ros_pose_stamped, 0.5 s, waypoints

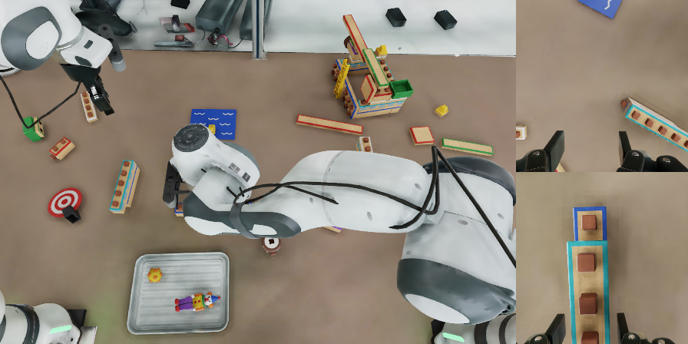R 336 131 50, 0 1 -100, 100 3 0, 52. L 539 399 247, 0 0 -100, -89 -46 0, 54. Camera 11 -1 904, 45 0 -89, 2 -100 1
right_pose: {position: {x: 0.3356, y: 0.1306, z: 0.0499}, orientation: {x: -0.697, y: -0.717, z: -0.004, w: 0.004}}
right_gripper: {position: 0.0519}
left_pose: {position: {x: 0.5394, y: 0.3985, z: 0.2468}, orientation: {x: 0.855, y: -0.518, z: -0.001, w: 0.000}}
left_gripper: {position: 0.0543}

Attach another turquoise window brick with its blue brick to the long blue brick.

right_pose: {position: {x: 0.3368, y: 0.1269, z: 0.0772}, orientation: {x: -0.698, y: -0.716, z: -0.005, w: 0.003}}
right_gripper: {position: 0.0556}
left_pose: {position: {x: 0.5208, y: 0.3987, z: 0.2343}, orientation: {x: 0.880, y: -0.476, z: -0.012, w: 0.003}}
left_gripper: {position: 0.0541}
